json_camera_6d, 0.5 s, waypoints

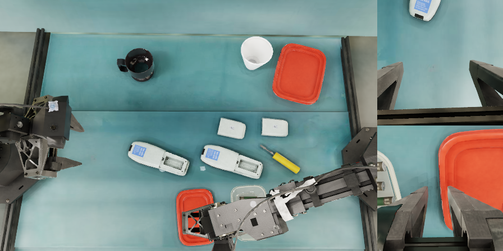R 65 221 770, 4 29 96, -100 4 3, 19. L -230 44 695, 46 25 85, 2 96 -29, 66. Camera 835, 0 -29 -96
{"right": {"position": [0.065, 0.221, 0.770], "rotation": [0.034, 0.955, -0.295, -0.999, 0.044, 0.029], "gripper": 0.019}, "left": {"position": [-0.230, 0.044, 0.695], "rotation": [0.885, -0.154, -0.439, 0.021, 0.956, -0.293], "gripper": 0.066}}

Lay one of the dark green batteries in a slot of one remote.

{"right": {"position": [0.057, 0.220, 0.746], "rotation": [-0.353, 0.891, -0.285, -0.935, -0.336, 0.111], "gripper": 0.020}, "left": {"position": [-0.231, 0.044, 0.695], "rotation": [0.887, -0.153, -0.435, 0.022, 0.956, -0.292], "gripper": 0.067}}
